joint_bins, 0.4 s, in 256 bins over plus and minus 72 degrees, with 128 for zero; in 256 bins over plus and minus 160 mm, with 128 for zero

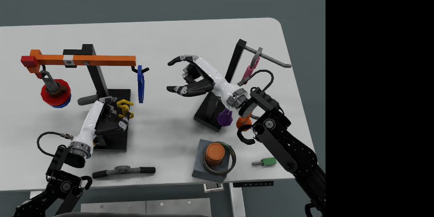R joints 29 -34 55 88 -58 10 -7, 476 -94 254, 11 97 20, 99 -11 1, 60, tips -69 103 189, -73 182 203, -73 119 151, -92 124 140, -112 128 130. L joints -16 8 -44 -91 84 26 21, 442 23 154, 33 -94 0, 94 33 0, 15, tips 49 118 185, 52 170 194, 53 127 144, 74 131 135, 95 135 126. Camera 82 -48 894, 44 -3 -90, -7 -100 0

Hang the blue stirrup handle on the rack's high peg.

134 135 125 124 126 127 124 184 128 128 128 128 128 128 128 128 128 128 128 128 128 128 128 128 128 128 128 128 128 128 0 128 128 128 128 128 128 128 128 128 128 128 128 128 128 128
